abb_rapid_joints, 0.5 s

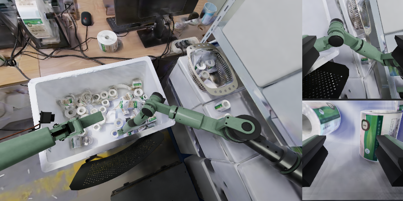R joints -13 104 -10 -17 117 59 34, 523 62 60, -4 30 -95, 4 -95 -30, 53. L joints 11 35 -28 -102 -122 35 -40, 532 139 521, 21 -92 -34, -27 -39 88, 74. Camera 424 89 880, 27 -28 -92, -35 -92 17
T_ROB_R: MoveAbsJ [-12.8,104.3,-10.5,-17.2,117.3,58.9,34.3], vmax, fine, tool0;
T_ROB_R: g_MoveTo 52.8;
T_ROB_L: MoveAbsJ [10.7,34.5,-27.9,-101.9,-121.6,34.9,-39.8], vmax, fine, tool0;
T_ROB_L: g_MoveTo 73.8;

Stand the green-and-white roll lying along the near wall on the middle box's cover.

T_ROB_R: MoveAbsJ [-13.0,102.4,-11.1,-20.3,117.4,57.8,35.1], vmax, fine, tool0;
T_ROB_R: g_MoveTo 52.6;
T_ROB_L: MoveAbsJ [10.8,34.8,-27.6,-101.8,-121.6,35.1,-39.7], vmax, fine, tool0;
T_ROB_L: g_MoveTo 75.0;
